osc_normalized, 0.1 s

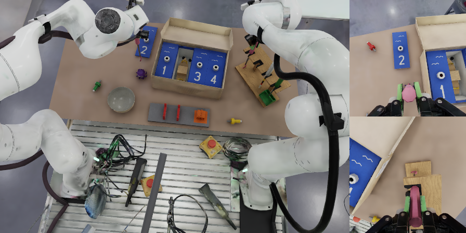R 497 -328 201, 1 -1 -100, 52 -85 1, 19. L 444 171 280, 53 -5 -84, -10 -99 0, 19. Camera -248 -25 1162, 37 1 -93, 8 -100 1

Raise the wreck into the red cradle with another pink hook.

[-0.003, 0.002, 0.029, 0.000, 0.000, 0.000, 0.99, 0.000, 0.000, 0.000, 0.000, 0.000, 0.000, 0.99]
